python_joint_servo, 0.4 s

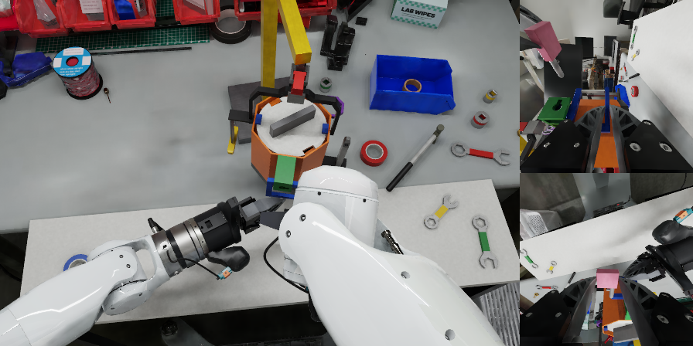R joints 105 -97 -59 -114 63 -38 51, 315 -44 242, 35 -7 -94, 27 96 3, 30. L joints -22 -16 48 -126 17 -13 23, 402 -9 163, 41 -91 -3, -1 3 -100, 7. Camera 94 51 899, 44 -4 -90, -8 -100 0
right.servo_j([1.831, -1.686, -1.038, -1.998, 1.098, -0.658, 0.893])
right.gripper.move(0.030)
left.servo_j([-0.387, -0.284, 0.830, -2.196, 0.295, -0.223, 0.403])
left.gripper.move(0.007)

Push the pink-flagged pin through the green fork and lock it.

right.servo_j([1.842, -1.725, -0.962, -1.933, 1.191, -0.647, 0.956])
right.gripper.move(0.000)
left.servo_j([-0.387, -0.282, 0.829, -2.198, 0.294, -0.223, 0.401])
left.gripper.move(0.000)
